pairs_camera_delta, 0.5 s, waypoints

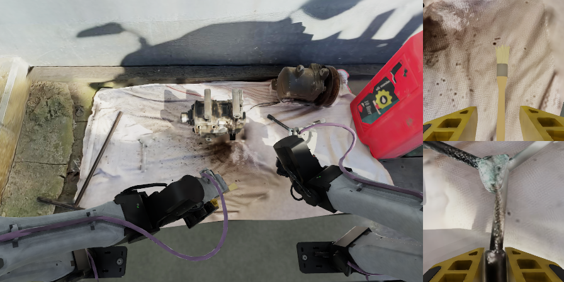R 226 43 742, 12 -26 96, 98 17 -8, 15. L -7 138 667, 56 -2 82, 52 78 -33, 35. Camera 710, 0 -40 -92

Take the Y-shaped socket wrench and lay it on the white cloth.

R: position x=+2 y=+2 z=+0 rotation rx=-0.5 ry=+0.5 rz=+0.0 grip=-15 | L: position x=+0 y=+0 z=+0 grip=+1
